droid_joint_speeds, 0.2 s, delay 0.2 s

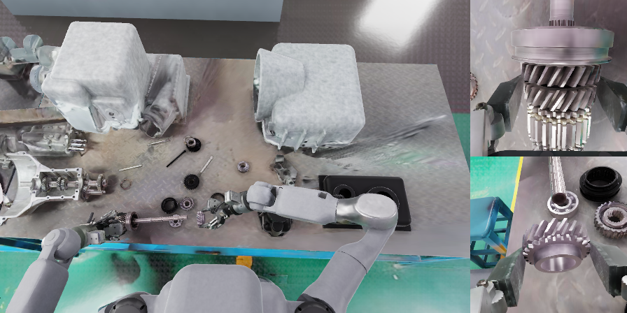R joints -157 -50 100 109 66 -19 -24, 315 117 79, -16 75 -65, 99 11 -11, 59. L joints 141 -27 -90 -117 -5 -7 47, 301 429 42, 43 -29 -86, -90 -13 -41, 64. Camera 77 -33 1231, 41 2 -91, 4 -100 -1

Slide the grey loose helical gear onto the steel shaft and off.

[0.15, -0.05, -0.19, 0.00, 0.12, 0.15, 0.05, 0.79, 0.00, 0.01, 0.03, 0.02, 0.01, -0.01, -0.03, 0.75]
